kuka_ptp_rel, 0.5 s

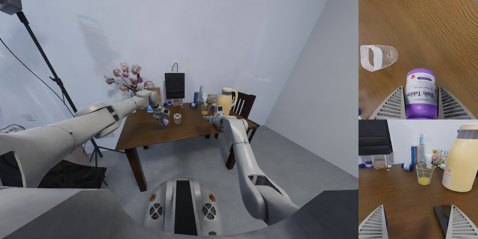R joints -67 -1 1 -103 0 -54 0, 522 -247 157, 92 -2 -39, -2 -100 1, 119. L joints 16 23 61 -48 34 -4 -59, 546 165 101, 51 -12 -85, -76 39 -52, 60. Base. Camera -239 26 575, 86 0 -50, 0 -100 0

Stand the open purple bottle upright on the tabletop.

R: GRIP(119.8)
L: PTP_REL {A1 -3.37, A2 -3.60, A3 9.11, A4 1.01, A5 10.04, A6 -7.67, A7 2.68}
L: GRIP(52.6)
